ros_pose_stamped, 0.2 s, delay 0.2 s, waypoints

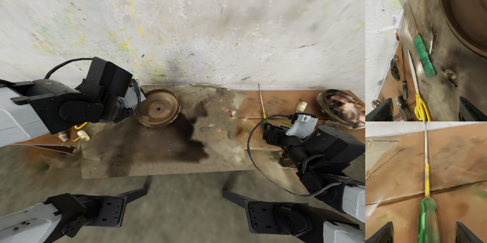R 300 -365 62, 85 -20 -49, -23 -97 0, 56. L 349 258 144, 63 40 -67, -50 -45 -74, 58. Camera 107 4 451, 47 3 -88, 3 -100 -2
right_pose: {position: {x: 0.3001, y: -0.3647, z: 0.0625}, orientation: {x: 0.857, y: -0.100, z: 0.503, w: 0.057}}
right_gripper: {position: 0.0564}
left_pose: {position: {x: 0.3489, y: 0.2579, z: 0.1443}, orientation: {x: -0.823, y: 0.396, z: -0.217, w: 0.346}}
left_gripper: {position: 0.0585}

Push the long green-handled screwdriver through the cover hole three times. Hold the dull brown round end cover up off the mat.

right_pose: {position: {x: 0.3007, y: -0.3647, z: 0.0635}, orientation: {x: 0.859, y: -0.097, z: 0.500, w: 0.059}}
right_gripper: {position: 0.0555}
left_pose: {position: {x: 0.3240, y: 0.2032, z: 0.1387}, orientation: {x: -0.746, y: 0.456, z: -0.279, w: 0.398}}
left_gripper: {position: 0.0598}
